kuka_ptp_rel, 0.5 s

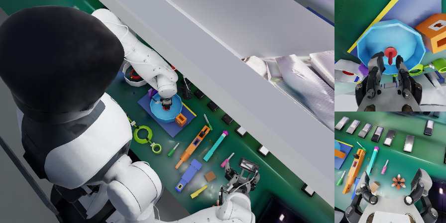R joints -106 -63 137 -113 -33 -44 65, 350 -460 164, 75 28 -60, 34 -94 0, 120. L joints -8 -85 30 -84 -27 33 -51, 357 -3 59, 1 1 -100, -61 -79 -1, 30. Camera 54 -318 1131, 24 25 -94, 71 -70 0

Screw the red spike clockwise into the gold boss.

L: PTP_REL {A1 4.99, A2 2.64, A3 -6.24, A4 -0.03, A5 -13.53, A6 19.57, A7 11.12}
L: GRIP(30.5)
